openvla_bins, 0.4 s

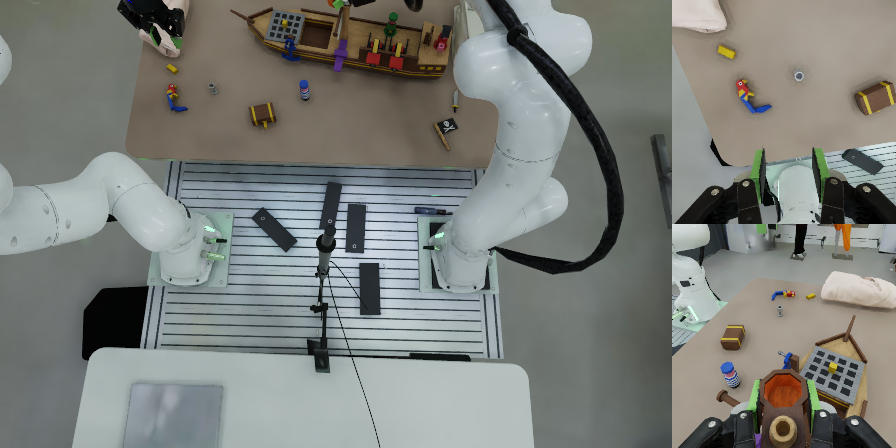R -2 -590 969, -87 39 30, -32 -91 25, 41. L -398 -435 881, -1 25 97, 98 20 -4, 45. Camera 1003, 1 -25 -97

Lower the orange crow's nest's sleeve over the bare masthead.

128 130 136 128 128 128 1 128 128 128 128 128 128 132
